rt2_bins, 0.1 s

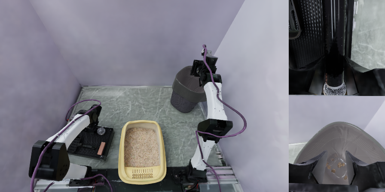R 586 -389 356, 93 -13 -34, -13 -99 0, 43. L 274 334 86, 13 52 -84, 98 -19 3, 38. Camera -50 -2 858, 63 -4 -78, -3 -100 3

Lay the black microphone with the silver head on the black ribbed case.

0 128 128 128 128 128 128 129 129 128 128 128 128 128 255
